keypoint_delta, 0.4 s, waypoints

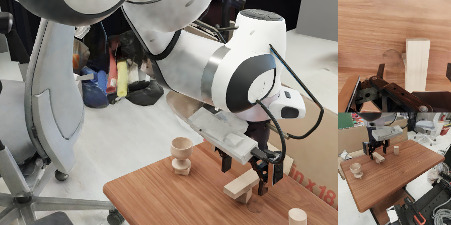R 146 594 686, 0 100 1, -67 0 74, 88. Camera 637, 0 53 85, 100 0 0

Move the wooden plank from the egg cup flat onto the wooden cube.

R500422500498500498498500498
